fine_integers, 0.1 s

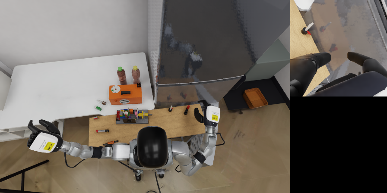R 283 -313 222, 77 39 -51, 64 -35 69, 33, tips -19 99 189, -19 145 197, -18 101 111, -37 101 107, -57 105 101. L 139 536 419, 82 57 7, -32 36 88, 31, tips 10 99 191, 12 145 196, 12 102 112, 31 108 109, 50 113 101. Camera -112 24 1120, 46 -1 -89, -3 -100 -1
28339,-31270,22169,19523,16423,14077,3322,-1892,9859,18867,-1925,14520,19684,-1836,10054,11117,-3750,10127,10713,-5682,10548,10137,13880,53589,41880,3891,16179,13257,3071,965,9860,19055,1164,14480,19556,1232,10203,11215,3143,10797,10926,4956,11312,10103

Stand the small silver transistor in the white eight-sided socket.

28338,-31269,22154,19533,16415,14091,3541,-1892,9901,18847,-1918,14452,19661,-1835,10055,11113,-3755,10120,10732,-5681,10548,10134,14929,51084,41389,5302,16224,12916,3767,964,9923,19024,1165,14411,19531,1230,10204,11210,3141,10798,10922,4955,11313,10100
